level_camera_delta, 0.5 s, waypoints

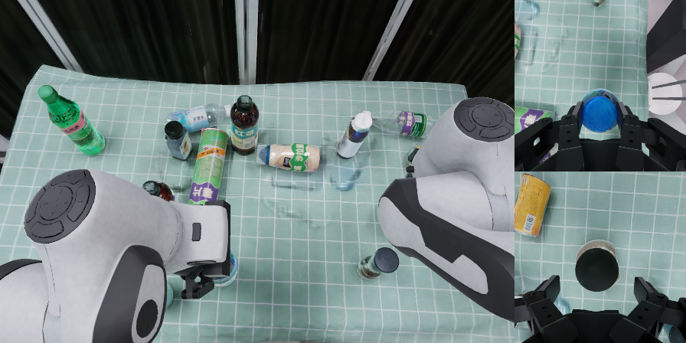R 341 703 222, 17 99 0, 1 0 -100, 85. L -44 620 92, 34 94 1, 2 0 -100, 37. Camera 844, 4 93 37, 100 -4 0

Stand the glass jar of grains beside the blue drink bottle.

R506529501500500500500 L535495503500500500463
